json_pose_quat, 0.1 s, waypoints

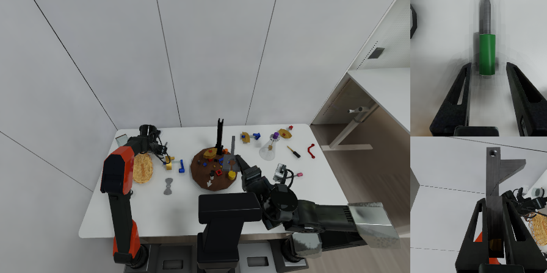R 202 -80 356, 94 34 -1, 4 -14 -99, 14. L 473 264 25, 46 -16 -87, -33 -94 1, 32. Camera -75 21 831, 62 0 -79, -3 -100 -2
{"right": {"position": [0.202, -0.080, 0.356], "rotation": [0.543, -0.610, 0.367, -0.446], "gripper": 0.014}, "left": {"position": [0.473, 0.264, 0.025], "rotation": [0.044, 0.955, -0.161, 0.246], "gripper": 0.032}}

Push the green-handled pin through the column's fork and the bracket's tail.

{"right": {"position": [0.203, -0.080, 0.355], "rotation": [0.544, -0.608, 0.369, -0.446], "gripper": 0.000}, "left": {"position": [0.478, 0.261, 0.020], "rotation": [0.046, 0.954, -0.157, 0.252], "gripper": 0.033}}
